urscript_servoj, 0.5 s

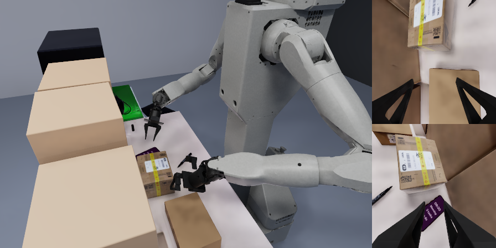R joints 0 -39 25 108 10 -25 44, 498 -125 152, 41 57 -72, 91 -30 28, 39. L joints -7 56 -26 -114 -18 15 37, 446 229 141, 45 -43 -78, -87 -1 -50, 90. Camera 642 845 900, -27 -78 -56, -94 33 0
servoj([0.0022, -0.6790, 0.4376, 1.8811, 0.1753, -0.4445, 0.7601]) # right
rq_move(144) # right
servoj([-0.1277, 0.9830, -0.4561, -1.9846, -0.3201, 0.2542, 0.6396]) # left
rq_move(1) # left

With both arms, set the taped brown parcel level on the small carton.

servoj([-0.1208, -0.6862, 0.5455, 1.8134, 0.2288, -0.4038, 0.8687]) # right
rq_move(141) # right
servoj([0.1354, 0.8343, -0.5467, -1.7838, -0.2370, 0.1833, 0.9110]) # left
rq_move(0) # left
